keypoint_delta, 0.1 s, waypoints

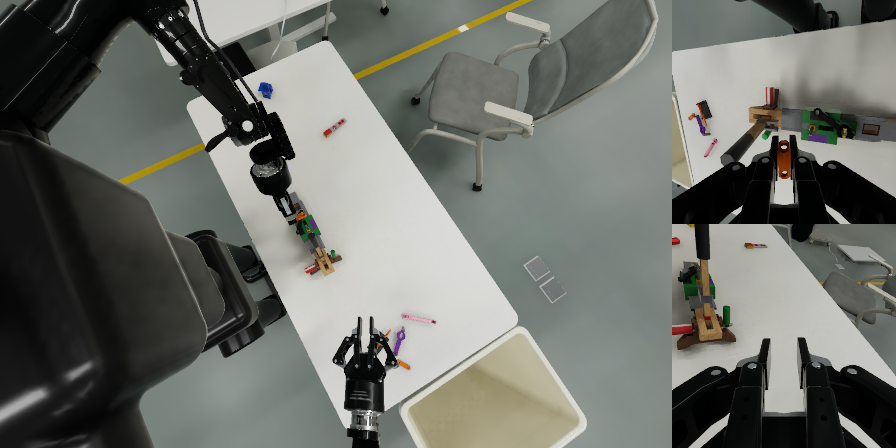R 66 629 -75, 9 40 91, 95 -31 4, 24. L -112 638 168, 15 89 -43, -42 45 79, 13. Camera 846, 0 97 23, 100 0 0

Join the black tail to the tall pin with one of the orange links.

R526530468506528485517534480 L500534488499503519486519535
